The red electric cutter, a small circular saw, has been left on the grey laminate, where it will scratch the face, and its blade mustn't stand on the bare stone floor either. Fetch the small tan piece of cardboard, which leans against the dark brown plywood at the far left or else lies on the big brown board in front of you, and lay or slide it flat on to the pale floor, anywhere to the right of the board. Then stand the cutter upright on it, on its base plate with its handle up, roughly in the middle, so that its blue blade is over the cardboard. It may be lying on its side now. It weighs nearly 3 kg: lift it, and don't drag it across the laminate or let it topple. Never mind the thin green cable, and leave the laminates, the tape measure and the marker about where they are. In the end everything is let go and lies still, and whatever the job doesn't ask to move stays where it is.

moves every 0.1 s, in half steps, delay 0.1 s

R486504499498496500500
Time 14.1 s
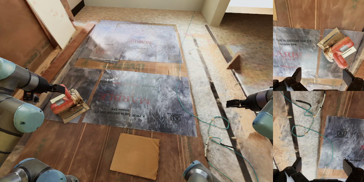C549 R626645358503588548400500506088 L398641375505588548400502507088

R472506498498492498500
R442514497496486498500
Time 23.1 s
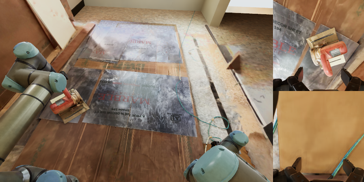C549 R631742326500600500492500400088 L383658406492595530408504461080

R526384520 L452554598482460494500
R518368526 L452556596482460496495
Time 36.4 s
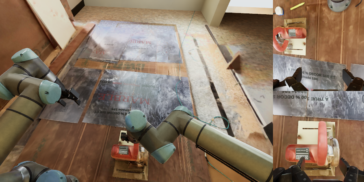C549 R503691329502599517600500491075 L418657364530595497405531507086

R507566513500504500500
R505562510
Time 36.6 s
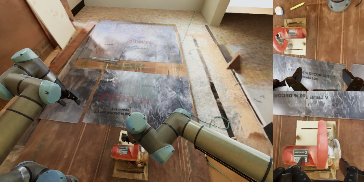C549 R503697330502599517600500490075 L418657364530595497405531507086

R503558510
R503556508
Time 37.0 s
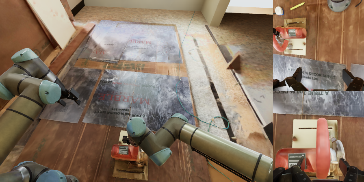C549 R504705332502599517599500490074 L418657364530595497405531507086

R502514502500500500460
R502508500500500500460
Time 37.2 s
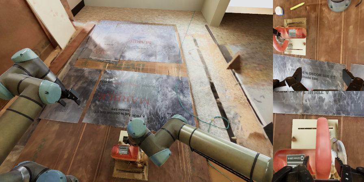C549 R504707332502598517599500490042 L418657364530595497405531507086

R502502500500500500460
R502500500500500500466
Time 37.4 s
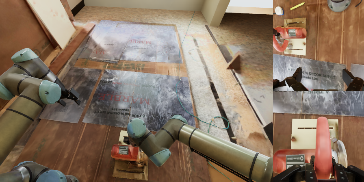C549 R504707332501598517599500490029 L418657364530595497405531507086

R502500500500500500471
R502500500500500500471
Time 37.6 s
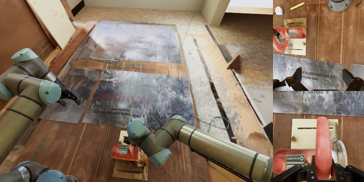C549 R504707332501598517599500490029 L418657364530595497405531507086

R500498502500500502471
R498494502500500504490
R498492504497500508490
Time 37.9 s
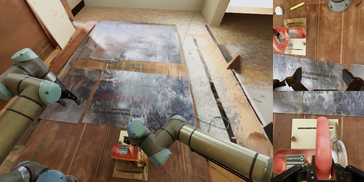C549 R504707332501599517599501490030 L418657364530595497405531507086

R496488504499500510490
R496486504499500508490
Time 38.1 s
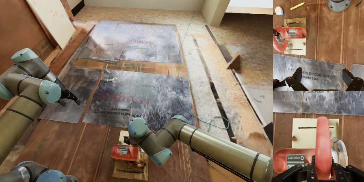C549 R504706332498599515599503490030 L418657364530595497405531507086

R496484504
R497480506
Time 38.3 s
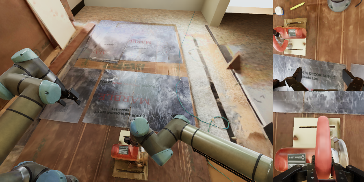C549 R503706332497599515599504490030 L418657364530595497405531507086

R497476506
R500500500500500500490
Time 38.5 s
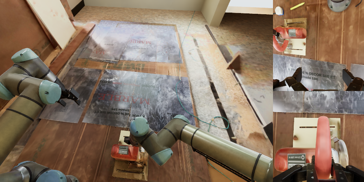C549 R504707332498599515599504490030 L418657364530595497405531507086

R500500500
hold
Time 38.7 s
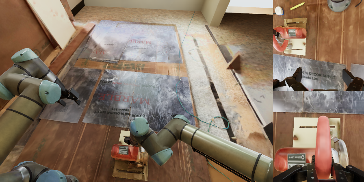C549 R504707332498599515599504490030 L418657364530595497405531507086

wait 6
R500500500503500494490
R500500500505500490490
R500500500505500492490
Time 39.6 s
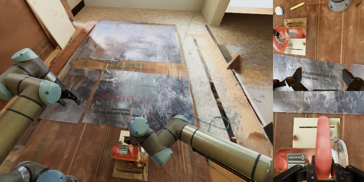C549 R504707332501599517599500490030 L418657364530595497405531507086

hold
R498498500
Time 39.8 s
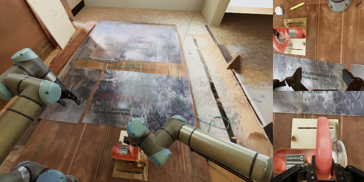C549 R504707332502599517599500490029 L418657364530595497405531507086

R498496502500500504490
R496492502499500508490
R496490502499500510490
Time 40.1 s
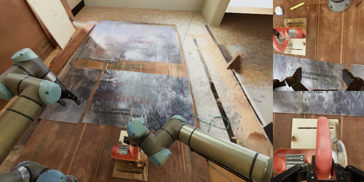C549 R504707332500599516599501490030 L418657364530595497405531507086

R496488504499500506490
R496488506500500504490
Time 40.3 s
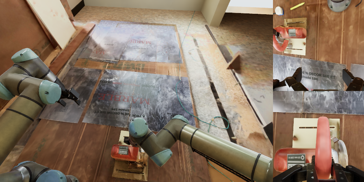C549 R503706331498599516599503490030 L418657364530595497405531507086

R496486506
R496486506
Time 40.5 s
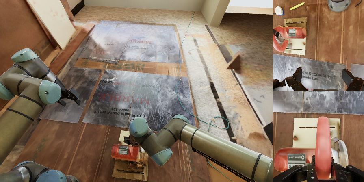C549 R503706331498599515599504490030 L418657364530595497405531507086

R498484504
R498484504
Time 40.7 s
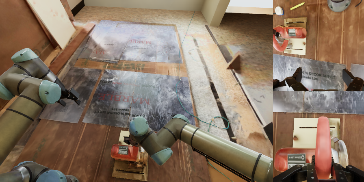C549 R503705331498599515599504490030 L418657364530595497405531507086

R498482504
R497480506
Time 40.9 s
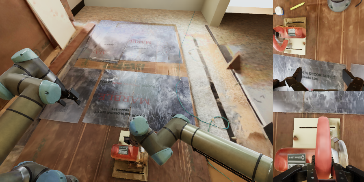C549 R503705331498599515599504490030 L418657364530595497405531507086

R497476506
R497474506
